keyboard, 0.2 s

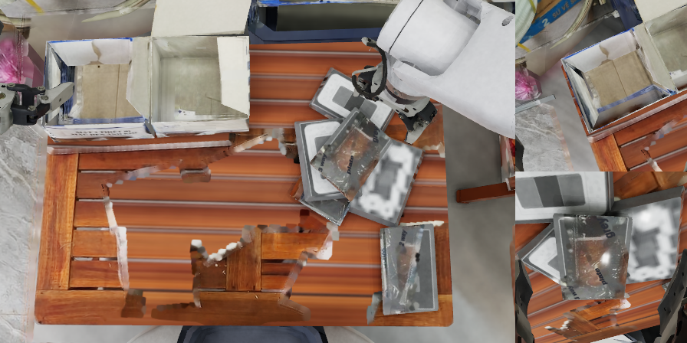R 190 886 300, 0 100 1, 82 0 -57, 98. L -288 739 309, 28 59 76, 94 1 -35, 126. Camera 988, 0 97 23, 100 0 0

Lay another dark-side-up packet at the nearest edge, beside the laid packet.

R> w4 i1 e1 l1
